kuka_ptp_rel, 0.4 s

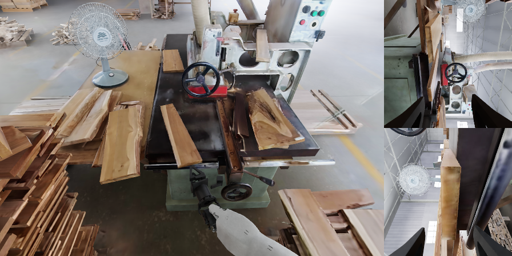R joints -5 -18 33 81 -114 23 15, 645 -105 12, 100 8 0, 0 -2 -100, 52. L joints -48 37 -2 -124 118 -12 20, 360 279 117, 99 -16 0, 1 0 100, 50. Torso joints -164. Base. Head -16 42. Camera 171 40 725, 71 -21 -67, -28 -96 0

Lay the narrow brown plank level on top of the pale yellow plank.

R: PTP_REL {A1 -0.69, A2 0.21, A3 -0.02, A4 -0.88, A5 -0.13, A6 -0.48, A7 0.00}
R: GRIP(52.6)
L: PTP_REL {A1 -0.78, A2 0.00, A3 0.31, A4 -0.33, A5 -0.04, A6 0.13, A7 0.35}
L: GRIP(51.7)
